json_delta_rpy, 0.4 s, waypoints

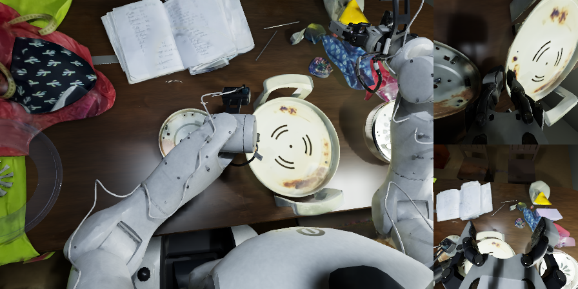R 560 -253 323, 82 10 -56, 14 -99 2, 120. L 365 -64 57, 20 -42 -89, -13 -91 40, 4. Camera 158 205 858, 22 -22 -95, -6 -97 22

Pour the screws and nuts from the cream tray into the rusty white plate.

{"left": {"position": {"x": -2.5, "y": -2.2, "z": -13.1}, "rotation": {"roll": -0.3, "pitch": 0.5, "yaw": -0.4}, "grip": 0.00}}
